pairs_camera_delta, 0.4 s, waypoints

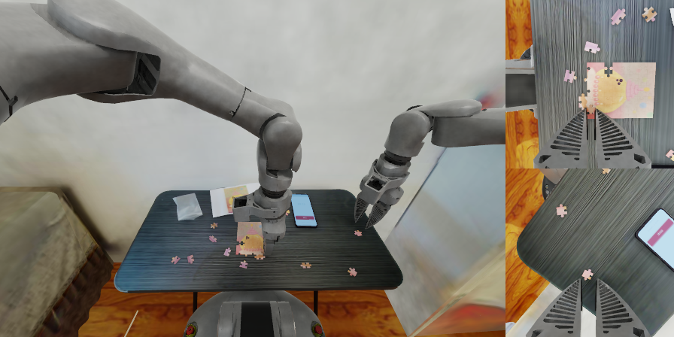R 355 169 655, -2 81 59, -65 -46 61, 24. L 42 242 611, -2 80 59, 0 -59 80, 13. Base. Camera 576, 1 -81 -59

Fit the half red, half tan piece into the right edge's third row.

R: position x=+0 y=+0 z=+0 rotation rx=-0.1 ry=+0.0 rz=+0.0 grip=+1 | L: position x=+2 y=-1 z=+1 rotation rx=-0.5 ry=-0.5 rz=-0.1 grip=-1 | base forward=+0 left=+0 turn_left=+0.0
